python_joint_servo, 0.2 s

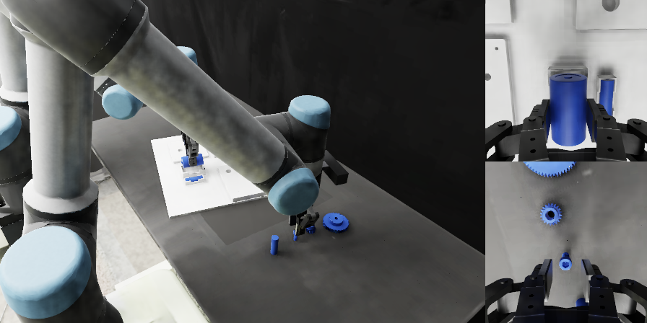R joints -199 -76 124 -138 -90 -1, 484 -280 56, 0 0 -100, -31 -95 0, 27. L joints -219 -81 129 -138 -90 -20, 419 86 65, 1 0 -100, -31 -95 0, 31. Camera 19 -702 660, 49 66 -57, 81 -59 0
right.servo_j([-3.480, -1.320, 2.160, -2.409, -1.575, -0.025])
right.gripper.move(0.027)
left.servo_j([-3.817, -1.417, 2.253, -2.413, -1.571, -0.355])
left.gripper.move(0.031)

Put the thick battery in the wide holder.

left.servo_j([-3.817, -1.413, 2.258, -2.420, -1.571, -0.355])
left.gripper.move(0.000)
